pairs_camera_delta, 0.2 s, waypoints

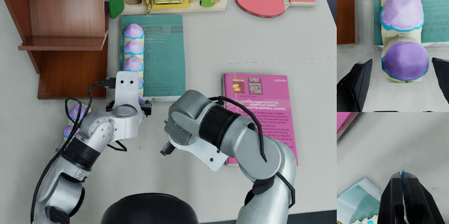R 41 59 816, 10 22 97, -62 77 -11, 3. L -86 -22 893, -1 -25 97, 100 5 2, 65. Camera 854, 5 -42 -91

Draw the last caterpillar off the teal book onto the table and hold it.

R: position x=+0 y=+0 z=+0 rotation rx=+0.0 ry=+0.0 rz=+0.1 grip=-3 | L: position x=+1 y=+1 z=+8 rotation rx=+0.0 ry=-0.1 rz=+0.3 grip=+1
